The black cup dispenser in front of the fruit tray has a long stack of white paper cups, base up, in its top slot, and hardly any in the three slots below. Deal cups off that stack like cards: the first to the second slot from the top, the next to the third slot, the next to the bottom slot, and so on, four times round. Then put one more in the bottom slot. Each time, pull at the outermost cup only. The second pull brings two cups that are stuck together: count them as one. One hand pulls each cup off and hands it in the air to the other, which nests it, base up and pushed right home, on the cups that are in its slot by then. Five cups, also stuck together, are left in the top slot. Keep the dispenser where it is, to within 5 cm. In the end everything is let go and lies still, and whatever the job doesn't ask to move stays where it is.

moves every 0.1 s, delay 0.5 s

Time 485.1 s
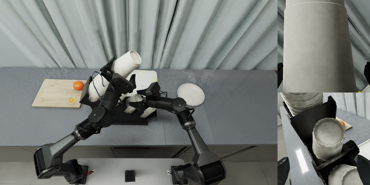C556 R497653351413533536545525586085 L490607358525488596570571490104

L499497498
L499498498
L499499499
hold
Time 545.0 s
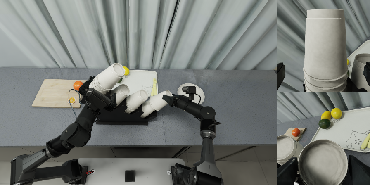C556 R542665359437541566576552540063 L469620345521512597573565477103

R490516502 L502493500501503496500
R492513501 L501492498501503496500
R494508500 L501492496501503496500
R496504499 L501492495501502496500
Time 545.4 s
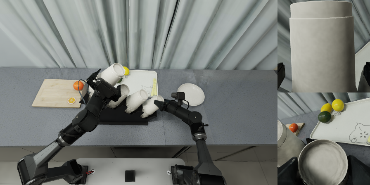C556 R533677359438541566576551540063 L473624358520513597571566477103

R497502498 L501492495501502496500
R498502498 L501493495500502495500
R498502499 L501493495500502496500
R498502498 L500495496500502497500
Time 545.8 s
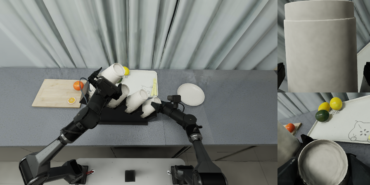C556 R530683359439540568577551538063 L474624360521512597571566476103

R498501498 L499496497
R498501499 L499497498
R498501499 L498498499
R498501499 L498499499
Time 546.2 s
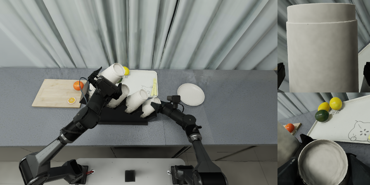C556 R530683360439540569577551538063 L474623359521512597572565476103

hold
hold
hold
hold
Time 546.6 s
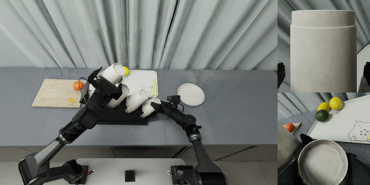C556 R530683360439540568577551538063 L474622359523512597573564475103

R499501499500500501530 L500501501500500500471
R500500500500500501530 L500501501500500500471
R500500499500500500519 L500501500500500500483
L501501500500500500493
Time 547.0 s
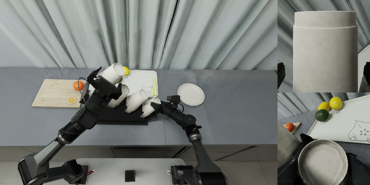C556 R530683359439541568577550539063 L474622358523511597573564475103

L501501500500500500494
L500501500500500500494
L500501500500500500504
R508492497
